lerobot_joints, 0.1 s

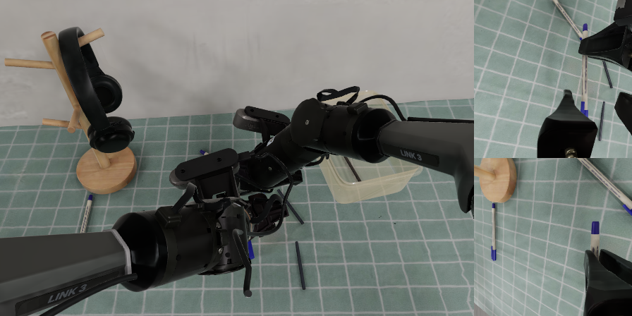R joints 34 127 -88 41 34 -3, 388 51 85, 15 51 -85, 14 -86 -50, 8. L joints -52 102 -55 46 32 -101, 307 53 125, 52 -7 -85, 18 -97 18, 50. Camera 35 38 641, 60 2 -80, -1 -100 -4
{"right_j1.pos": 34.2, "right_j2.pos": 127.0, "right_j3.pos": -88.1, "right_j4.pos": 40.9, "right_j5.pos": 33.7, "right_j6.pos": -2.7, "right_grip.pos": 8, "left_j1.pos": -52.2, "left_j2.pos": 102.0, "left_j3.pos": -55.1, "left_j4.pos": 46.3, "left_j5.pos": 31.9, "left_j6.pos": -101.0, "left_grip.pos": 50}

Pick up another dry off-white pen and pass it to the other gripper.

{"right_j1.pos": 34.0, "right_j2.pos": 127.0, "right_j3.pos": -88.6, "right_j4.pos": 40.8, "right_j5.pos": 34.3, "right_j6.pos": -2.6, "right_grip.pos": 0, "left_j1.pos": -53.7, "left_j2.pos": 103.6, "left_j3.pos": -56.3, "left_j4.pos": 47.0, "left_j5.pos": 33.8, "left_j6.pos": -103.0, "left_grip.pos": 50}
